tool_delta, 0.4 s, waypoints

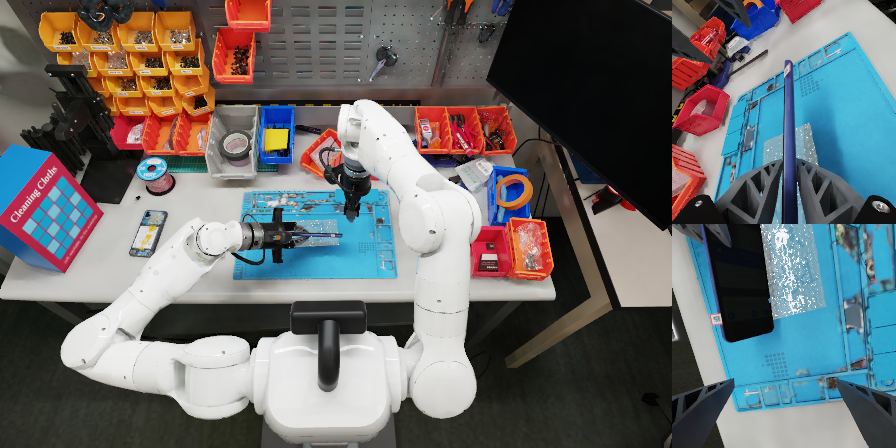R 66 927 634, -2 100 -8, 18 8 98, 79. L -78 994 588, 75 56 35, -2 55 -83, 9. Camera 1087, 1 85 53, 100 -1 0

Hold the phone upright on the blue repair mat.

R505494496500500499501 L508494510521503526491
